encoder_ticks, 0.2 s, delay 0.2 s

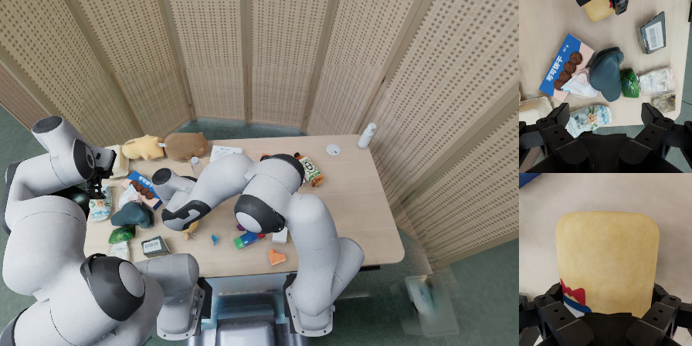R joints 42 30 17 -116 -14 143 -1, 309 259 58, -1 -2 -100, 41 -91 1, 85. L joints 12 -32 21 -145 13 115 71, 318 476 317, 1 3 -100, -100 2 -1, 85. Camera -150 -40 1165, 51 -2 -86, -2 -100 1
2531,2387,2237,729,1892,3672,2034,85,2186,1681,2282,400,2196,3357,2851,85

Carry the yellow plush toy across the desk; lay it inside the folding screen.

2537,2398,2233,735,1889,3689,2048,85,2186,1681,2282,400,2196,3356,2851,85
